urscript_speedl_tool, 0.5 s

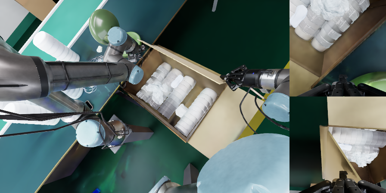R 197 681 269, -61 68 42, -55 3 -84, 0. L -255 673 507, -2 93 37, -100 -1 -3, 1. Camera 698, -29 92 27, 95 31 0

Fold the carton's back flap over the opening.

speedl(in_tool([0.000, 0.000, 0.000, 0.00, 0.00, 0.00]), a=5) # right
rq_move(255) # right
speedl(in_tool([-0.005, -0.002, 0.007, 0.00, 0.00, 0.00]), a=5) # left
rq_move(254) # left
